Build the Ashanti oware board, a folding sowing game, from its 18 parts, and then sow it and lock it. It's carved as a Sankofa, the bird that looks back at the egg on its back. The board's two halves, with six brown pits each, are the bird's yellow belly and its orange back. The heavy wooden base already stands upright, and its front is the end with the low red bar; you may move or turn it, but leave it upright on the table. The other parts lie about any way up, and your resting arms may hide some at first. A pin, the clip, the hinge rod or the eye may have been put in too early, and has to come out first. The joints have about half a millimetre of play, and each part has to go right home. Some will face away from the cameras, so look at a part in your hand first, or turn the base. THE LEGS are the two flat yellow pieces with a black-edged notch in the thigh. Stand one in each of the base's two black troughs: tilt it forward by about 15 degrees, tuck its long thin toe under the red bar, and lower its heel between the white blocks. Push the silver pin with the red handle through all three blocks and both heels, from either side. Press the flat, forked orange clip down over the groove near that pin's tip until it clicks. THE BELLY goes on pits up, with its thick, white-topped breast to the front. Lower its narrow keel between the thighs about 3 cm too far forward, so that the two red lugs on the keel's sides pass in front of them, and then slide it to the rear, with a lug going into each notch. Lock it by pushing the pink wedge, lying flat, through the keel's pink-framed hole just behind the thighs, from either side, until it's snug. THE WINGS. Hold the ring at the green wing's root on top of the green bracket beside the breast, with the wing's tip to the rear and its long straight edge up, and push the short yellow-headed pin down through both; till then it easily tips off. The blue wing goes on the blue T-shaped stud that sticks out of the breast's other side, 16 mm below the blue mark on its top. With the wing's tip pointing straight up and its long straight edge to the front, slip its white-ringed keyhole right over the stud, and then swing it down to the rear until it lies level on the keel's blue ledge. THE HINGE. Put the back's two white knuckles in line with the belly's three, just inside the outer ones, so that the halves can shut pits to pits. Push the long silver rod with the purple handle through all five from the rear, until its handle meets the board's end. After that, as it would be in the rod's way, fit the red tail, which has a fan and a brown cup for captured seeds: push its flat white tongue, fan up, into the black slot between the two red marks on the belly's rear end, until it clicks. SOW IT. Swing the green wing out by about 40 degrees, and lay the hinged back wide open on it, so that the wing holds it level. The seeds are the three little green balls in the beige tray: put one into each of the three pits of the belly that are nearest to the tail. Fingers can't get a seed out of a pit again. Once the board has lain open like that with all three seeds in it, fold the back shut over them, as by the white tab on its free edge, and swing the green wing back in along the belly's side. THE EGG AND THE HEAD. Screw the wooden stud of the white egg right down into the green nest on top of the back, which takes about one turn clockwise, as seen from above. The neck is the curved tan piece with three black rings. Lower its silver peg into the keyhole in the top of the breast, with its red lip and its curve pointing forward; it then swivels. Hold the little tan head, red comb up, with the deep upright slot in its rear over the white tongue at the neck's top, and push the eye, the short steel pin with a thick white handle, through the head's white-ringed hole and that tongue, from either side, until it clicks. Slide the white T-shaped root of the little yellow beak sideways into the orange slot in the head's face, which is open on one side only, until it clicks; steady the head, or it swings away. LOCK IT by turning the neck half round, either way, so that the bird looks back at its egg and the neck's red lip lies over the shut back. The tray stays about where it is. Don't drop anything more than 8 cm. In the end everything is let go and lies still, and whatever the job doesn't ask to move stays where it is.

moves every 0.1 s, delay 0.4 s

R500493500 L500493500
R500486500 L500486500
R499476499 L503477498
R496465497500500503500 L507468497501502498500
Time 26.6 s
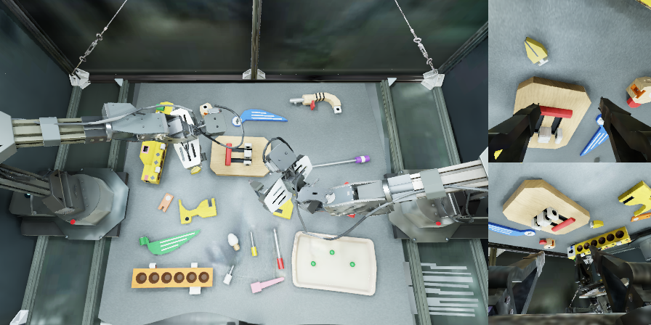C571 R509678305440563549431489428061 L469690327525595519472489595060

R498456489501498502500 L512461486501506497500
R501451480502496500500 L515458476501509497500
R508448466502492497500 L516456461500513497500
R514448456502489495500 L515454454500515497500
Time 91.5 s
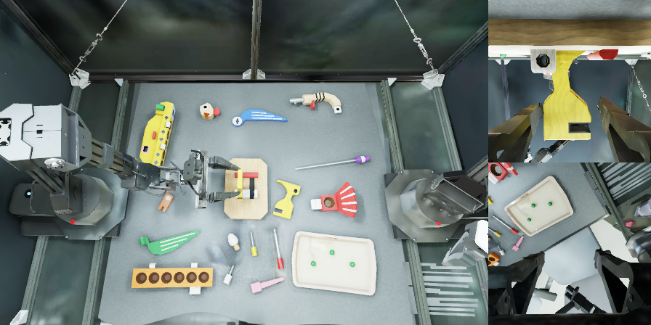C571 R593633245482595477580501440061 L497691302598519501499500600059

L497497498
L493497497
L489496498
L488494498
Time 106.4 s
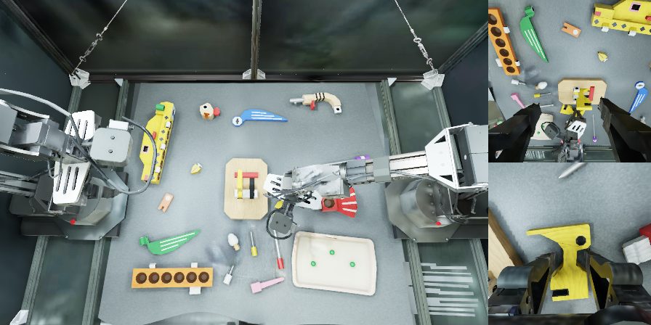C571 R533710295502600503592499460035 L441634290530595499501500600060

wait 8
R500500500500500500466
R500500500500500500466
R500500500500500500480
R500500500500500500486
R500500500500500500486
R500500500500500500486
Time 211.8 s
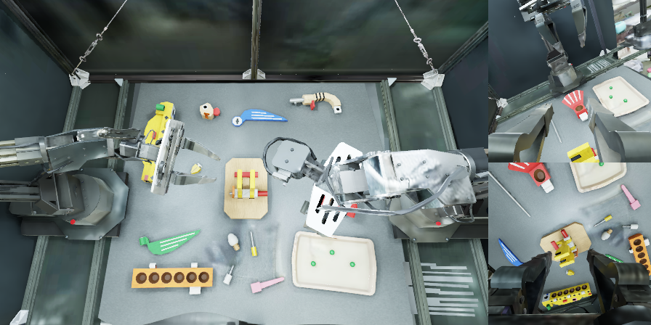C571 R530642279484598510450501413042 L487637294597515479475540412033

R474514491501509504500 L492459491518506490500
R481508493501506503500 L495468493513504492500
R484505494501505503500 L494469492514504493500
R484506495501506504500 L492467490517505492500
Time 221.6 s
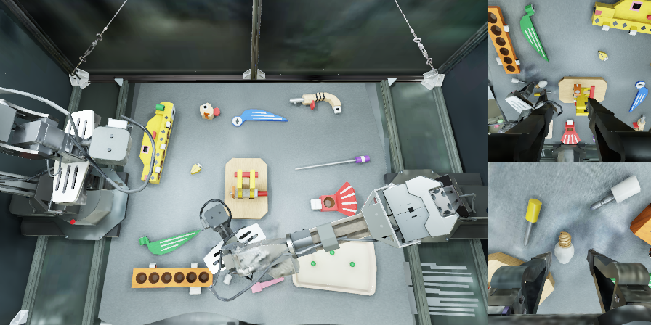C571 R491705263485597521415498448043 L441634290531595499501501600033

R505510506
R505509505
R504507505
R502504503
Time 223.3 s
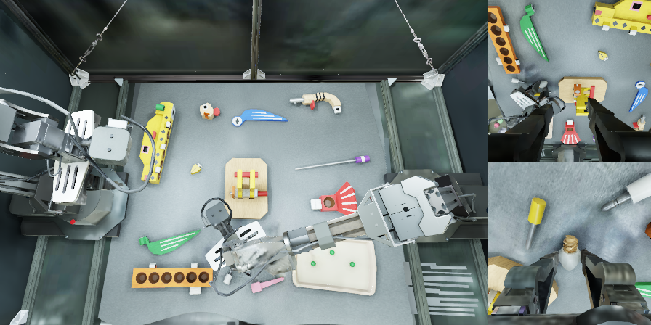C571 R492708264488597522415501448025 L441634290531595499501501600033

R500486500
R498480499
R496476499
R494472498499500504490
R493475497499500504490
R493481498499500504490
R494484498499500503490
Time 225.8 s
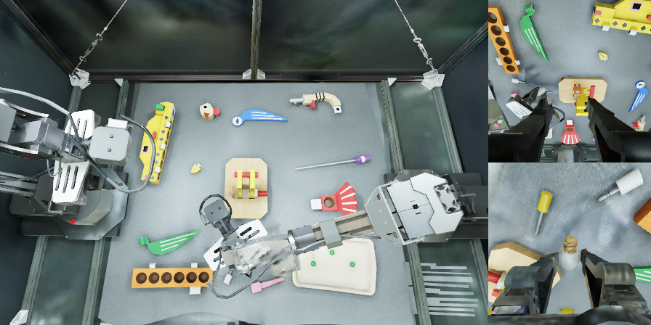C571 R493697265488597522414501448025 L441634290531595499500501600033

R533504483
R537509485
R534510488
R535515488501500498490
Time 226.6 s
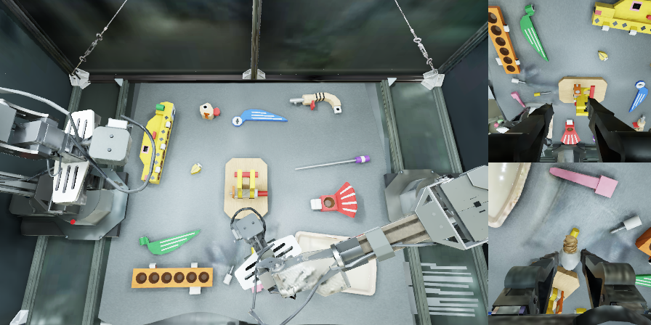C571 R512692254486597522413499450025 L441634290531595499500501600033

R519520498
R515521497
R512522498
R510519499
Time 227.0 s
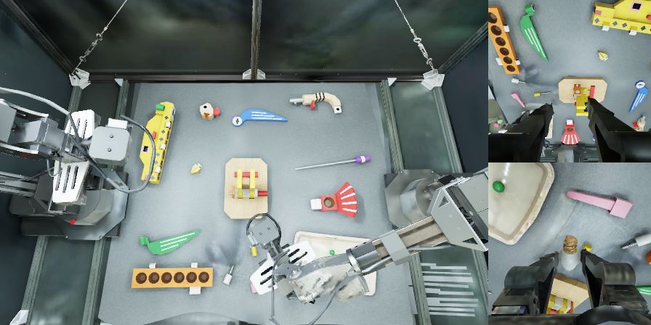C571 R519696252487597522413499451025 L441634290531595499500501600033

R509519500
R509521500501500497490
R508520500501500497490
R509521501502500496490
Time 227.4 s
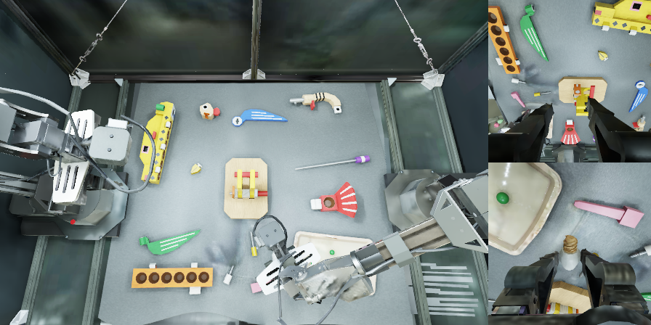C571 R521699252486597522413499451025 L441634290531595499500501600033

R510523501502500496490
R509523501502500496490
R508523501502500496490
R509524502502500496490
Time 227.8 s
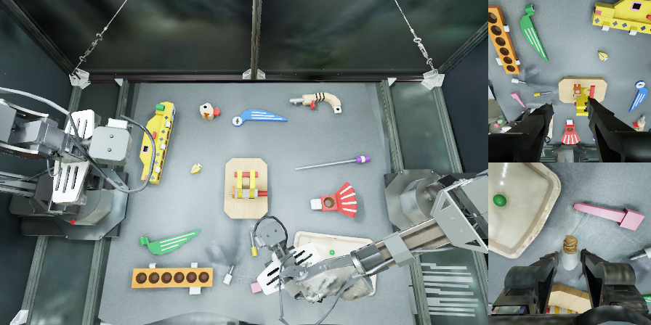C571 R521701251485597521413497451025 L441634290531595499500501600033

R509522501502500497490
R509519502502500496490
R509516502502500496490
R509516502502500496490
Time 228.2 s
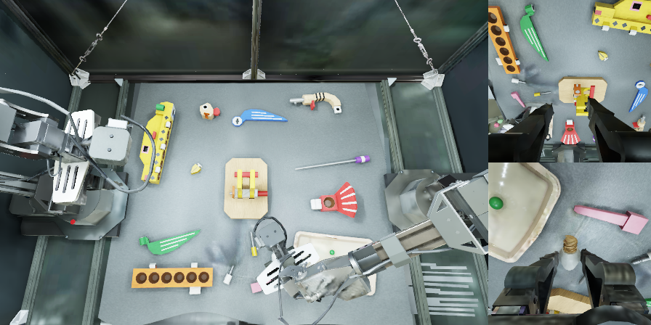C571 R521703251485597521413498451025 L441634290531595499500501600033

R509515502502500496490
R509515502503500496490
R507512501502500497490
R505507499
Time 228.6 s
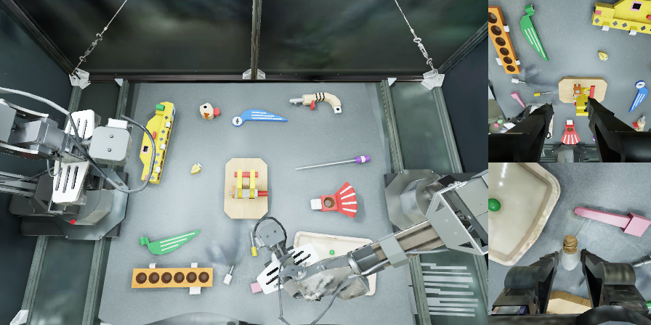C571 R521704251485597521413497451025 L441634290531595499500501600033

R502503500
hold
hold
hold
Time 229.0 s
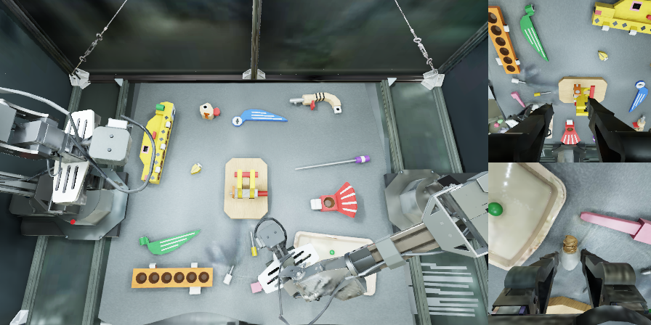C571 R523707252488597523413501451025 L441634290531595499501501600033

hold
hold
R500500500500500500514
R500500500500500500512
R500500500500500500510
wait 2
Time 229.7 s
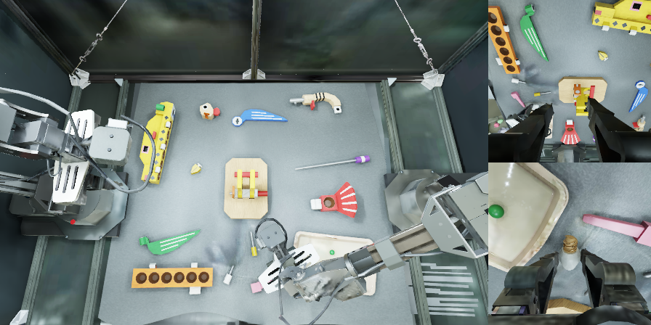C571 R523708252488597523413501451026 L441634290531595499501501600033

hold
R500496499
R501492498
R501486497
R500479495
R499475494
R497472492498500503500
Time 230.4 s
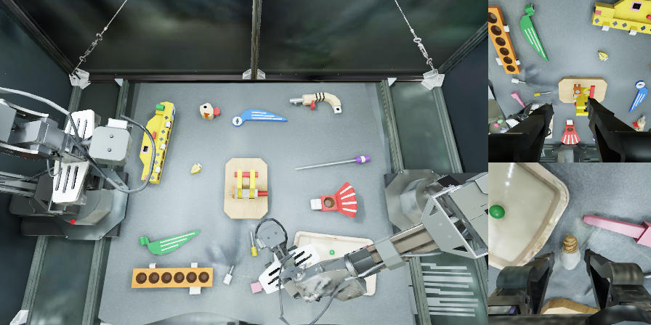C571 R524708252489597523413502451035 L441634290531595499501501600033

R496479494
R495485495
R495490496
R495491498
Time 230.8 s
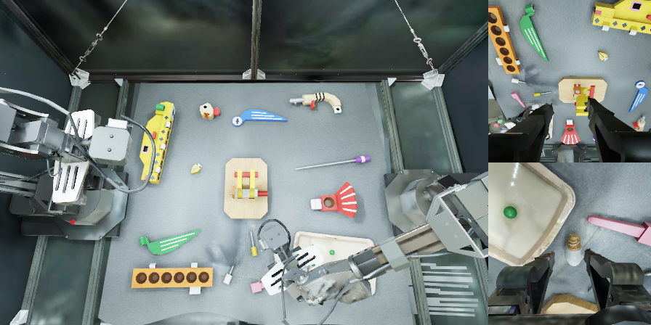C571 R526703251491597524413504451035 L441634290531595499501501600033

R496492498
R497495499
R498498499
hold
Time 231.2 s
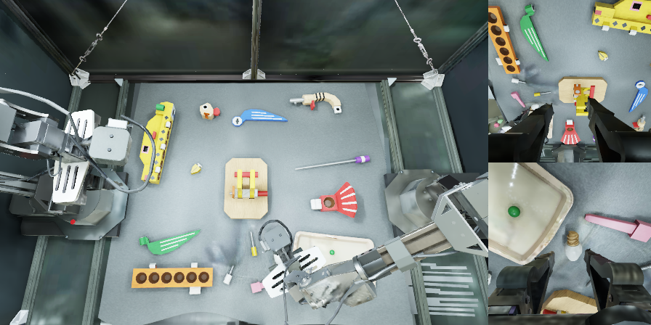C571 R525701250489597523413502451035 L441634290531595499501501600033

hold
hold
R501493498500499500500 L500495501500498501506
R502485497500498500500 L500491503500496502506
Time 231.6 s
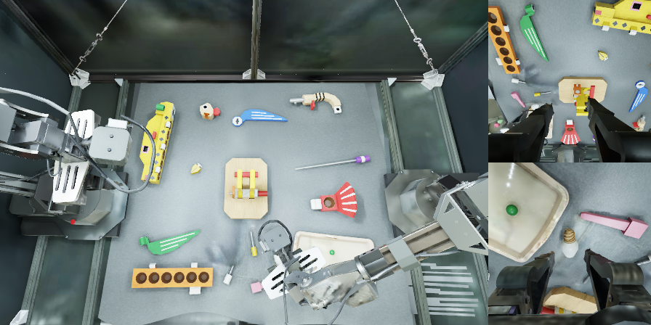C571 R525700250488597523413501451035 L441634290531595499501501600033

R505475492500494499500 L502492506499493502500
R508468488500490499500 L503496508498489503500
R512464485500486499500 L505502510498487503500
R515463484499485499500 L505504509499488503500
R513470487499487499500 L504504507499490502500
R514471489499486499500 L504504506499492501500
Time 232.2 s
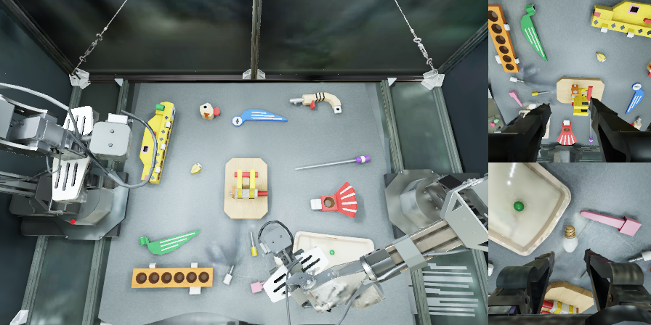C571 R526692248488597522416502445035 L441632291529596500493502600039

R517470488499485499500 L504505507499492501500
R516473488499487499500 L503505506499493502500
R518473489499485498500 L502505505500493502500
R520472489499483498500 L502506504500494501500
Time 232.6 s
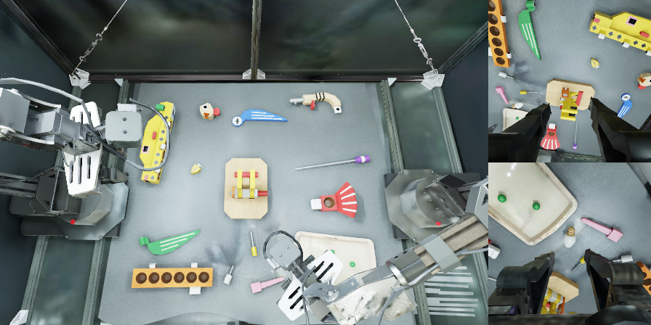C571 R531680243485597518428502431035 L443633294526597502481503598039

R517477491499486499500 L501505504500496501500
R519477491499485499500 L500505503500497502500
R521476491500483499500 L499506503500496502500
R517482493500487499500 L499505502500497501500
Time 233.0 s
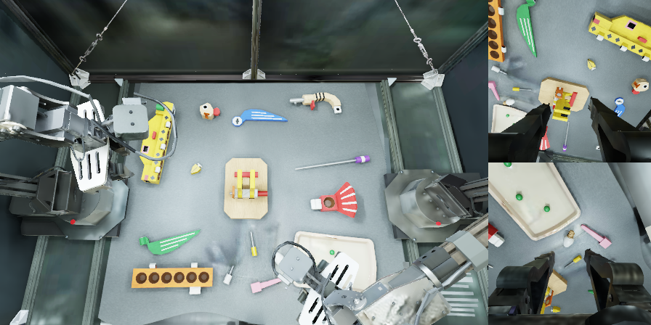C571 R538668239483598513445502417035 L444634296525597503473504596039

R519481493499485499500 L499504502
R522478493499482499500 L498504501
R518484494499487499500 L499503501
R520485494500486499500 L498503501
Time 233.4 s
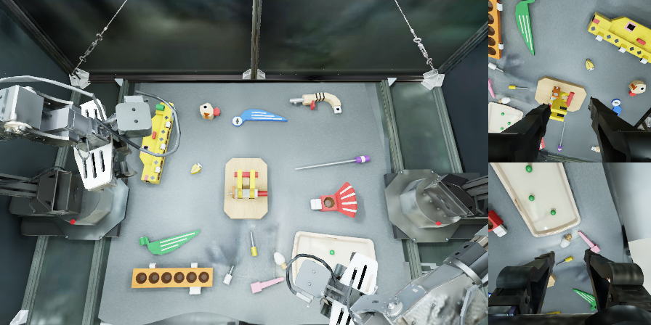C571 R544661237482598510459502409035 L445635296524597504471503596039

R523483496500482499500 L498503501
R529479496500479499500 L499502501
R531480497500478499500
R531483499501478499500
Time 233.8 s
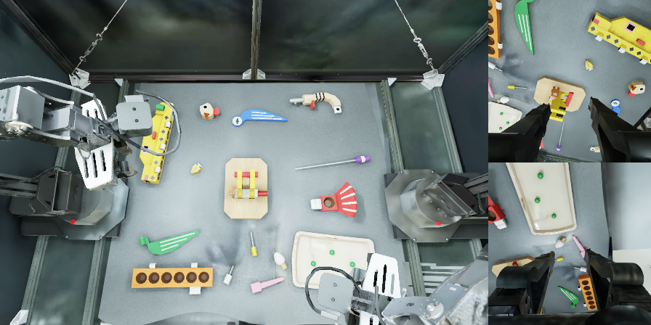C571 R551652235480598504480500402035 L445636296523597504470503595039

R531485500501478499500
R531487502501478499500
R531489502501478498500
R531491503501478499500
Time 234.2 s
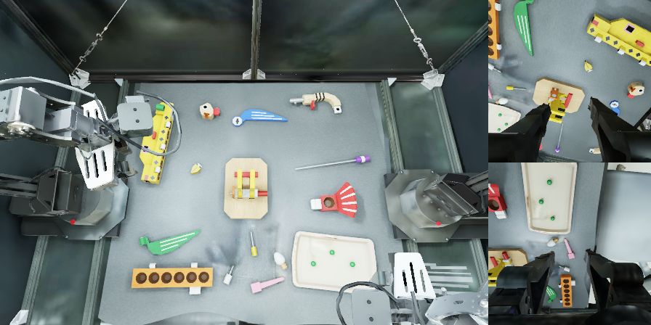C571 R560643235478598498504499400035 L444636297523597504470503595039

R530493504501478499500
R530494504501478499500
R529496505502478499500
R528499505502478500500
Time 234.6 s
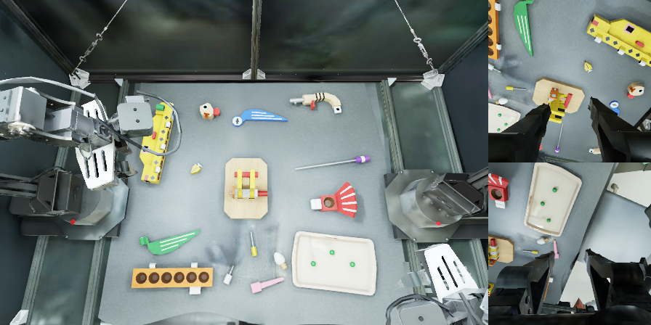C571 R571635236478597491532498405035 L444636297523597504470503595039

R527500506502478500500
R525504506502479500500
R522506505502482499500
R514509501502488498500
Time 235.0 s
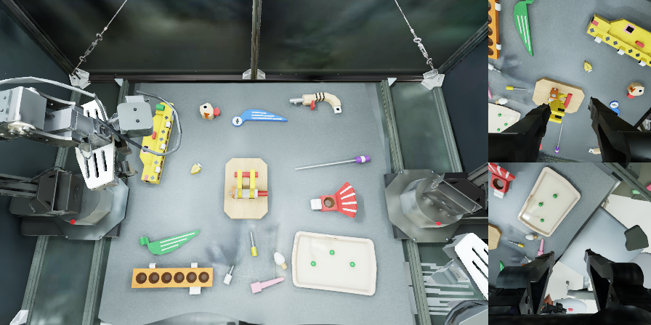C571 R582630239478596484557499418035 L444636297523597504470503595039

R511511500502490498500
R510513500503491498500
R510513500503491498500
R507514498503493498500
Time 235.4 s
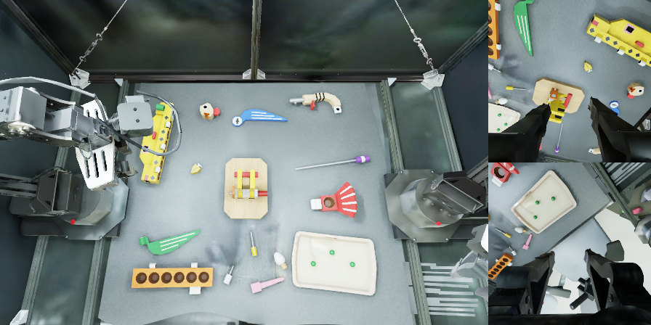C571 R590627243479595478574501432035 L444636297523597504470503595039

R504516497503495498500
R503517496503496497500
R502517496502496497500
R502517496502497498500
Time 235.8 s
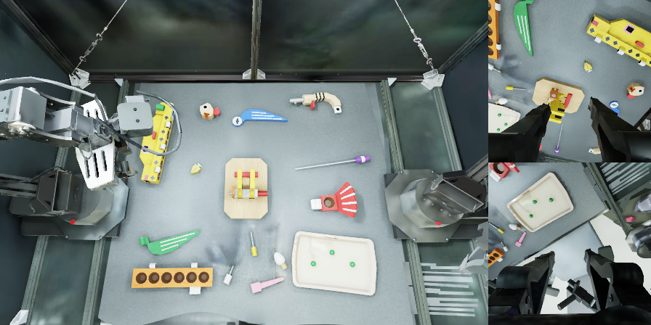C571 R594628245480595476580502440035 L444636297523597504470503595039

R501515496503498497500
R499513495503499497500
R499511495503499497500
R498510495503500497500
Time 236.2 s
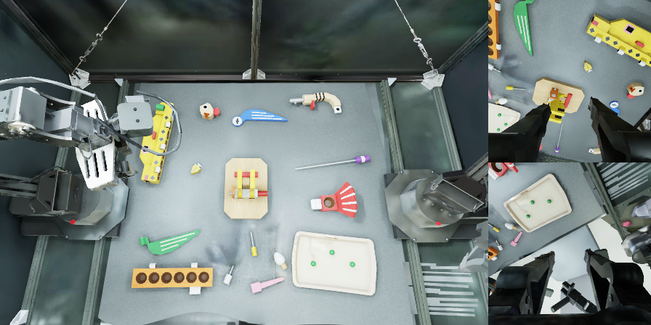C571 R595631245480595474583502444035 L444636297523597504470503595039

R498510495503500497500
R498510495503500497500
R498509496502500498500
R499505497
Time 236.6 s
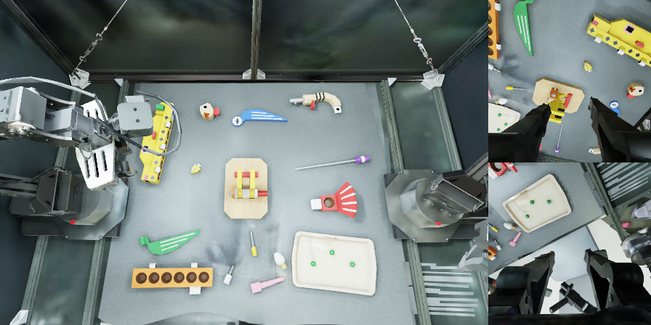C571 R595631245481595475583502444035 L444636297523597504470503595039

R500502499
hold
hold
hold
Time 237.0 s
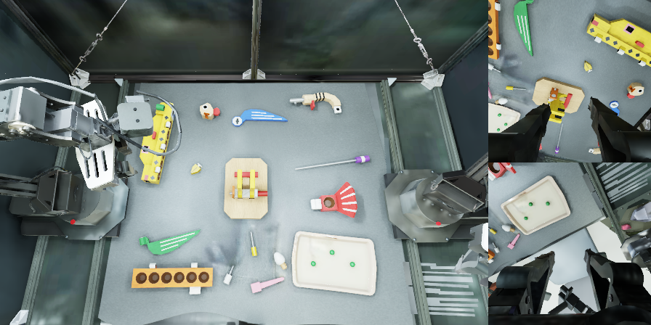C571 R595633244482596476583502444035 L444636297523597504470503595039

L500502501500498501500
L501504503499496501500
L503508506499493502500
L504511507499491503500
L505515509498488504500
L505518511498486504500
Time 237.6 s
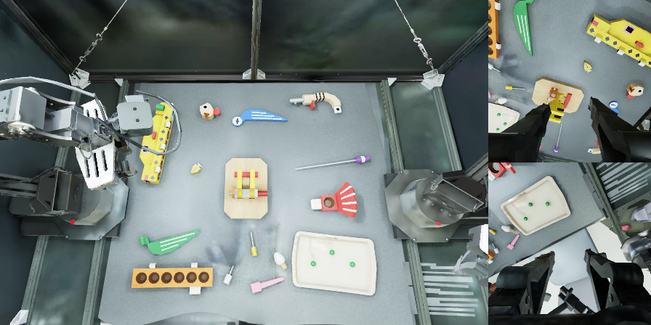C571 R595634244483596477583502444035 L444636297523597504468503595039

L505523515498482504500
L506526517499480505500
L504529518499480505500
L502530519499480505500
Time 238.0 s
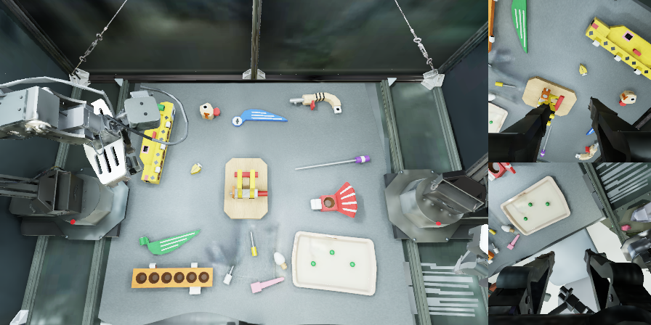C571 R595634244483596477583502445035 L446642301518598506452504588039

L500532519499479505500
L499533519499479505500
L497535518499479505500
L496535518499479505500
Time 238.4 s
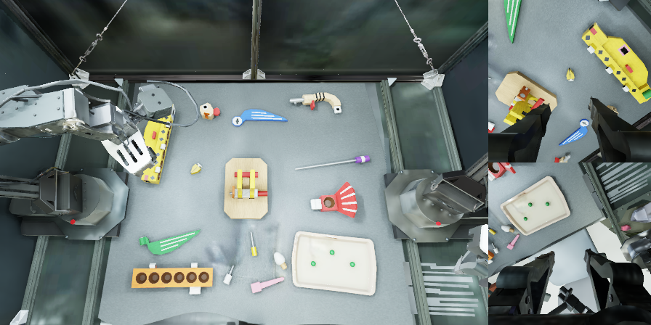C571 R595634244483596477583502445035 L447650306512599508434502575039

L493537517499479506500
L491538517499479505500
L493526511499487504500
L492526510500488504500
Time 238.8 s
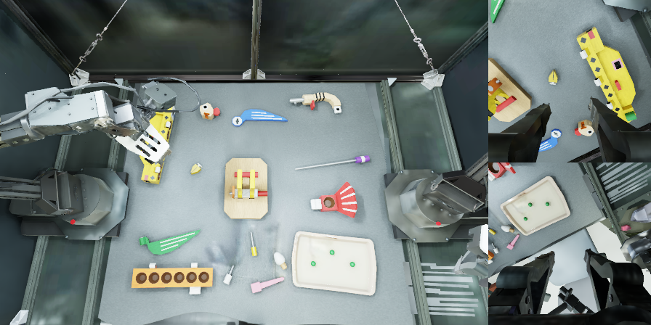C571 R595634244483596477583502445035 L446661312505599509416499554039

L490531510500485504500
L491524508500489503500
L490524507500489503500
L489529507499488503500
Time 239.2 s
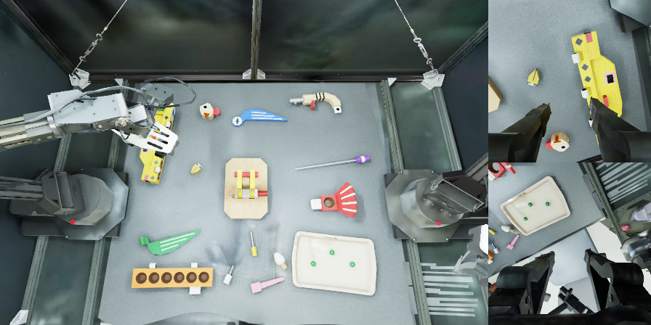C571 R595634244483596477583501445035 L444672317498600509407495536039

L487533507499488503500
L487532505500490503500
L491521502500494503500
L494518501500497502500
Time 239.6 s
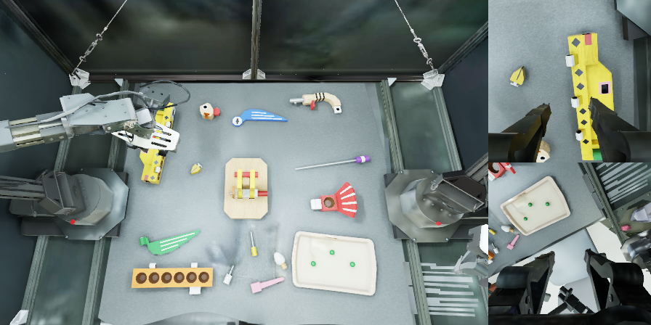C571 R595634244483596477583501445035 L441681320494599508403492521039

L495518501
L496514501
L496513501
L496513501
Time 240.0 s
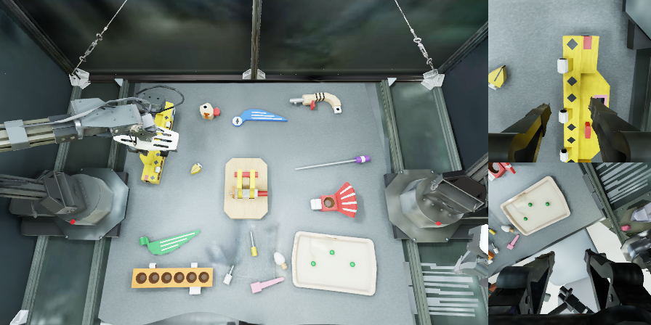C571 R595634244483596477583501445035 L438690321491599507401490513039

L497511501
L497510500
L497509500
L497509500
